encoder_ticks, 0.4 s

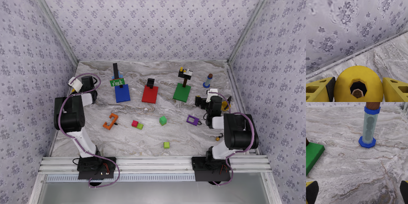R joints -3 88 21 41 2 -1, 379 -331 70, 89 -9 -45, -8 -100 4, 93. L joints 6 106 54 13 -44 -30, 423 482 92, 45 77 -45, 86 -51 0, 53. Camera -169 -1 957, 50 0 -86, 0 -100 -1
2013,3052,2282,2518,2074,2037,93,2113,3254,2660,2199,1545,1704,53

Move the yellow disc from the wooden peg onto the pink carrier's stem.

2013,3052,2282,2518,2074,2037,93,2104,3163,2772,1994,1524,1701,42
